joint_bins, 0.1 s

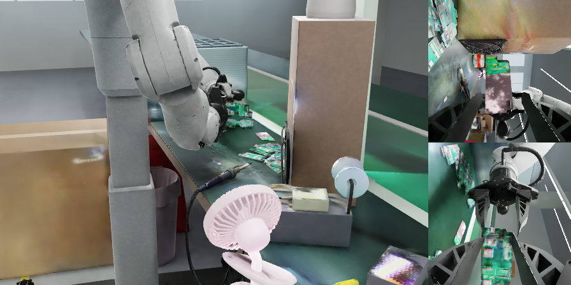R joints -78 -45 8 -97 -63 10 -30, 256 73 135, 50 86 -7, 4 6 100, 38. L joints 66 -40 -17 -63 -89 38 -75, 283 112 135, 1 -100 0, 0 0 100, 53. Camera -35 -1157 450, 20 93 -31, 98 -21 0

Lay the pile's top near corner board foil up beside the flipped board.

128 128 128 128 128 128 128 85 128 128 128 128 128 128 128 164
